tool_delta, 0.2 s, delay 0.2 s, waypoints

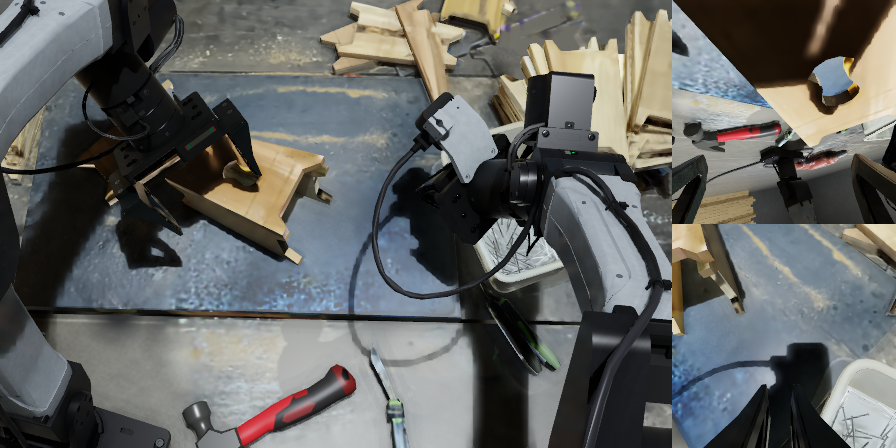R 105 731 346, -52 77 38, 67 9 74, 18. L -128 695 323, 46 81 -37, 80 -19 56, 98. Camera 832, 0 92 38, 100 0 0

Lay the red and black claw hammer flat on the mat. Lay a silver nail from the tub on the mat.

R478524456484472528499 L465475520517509541496
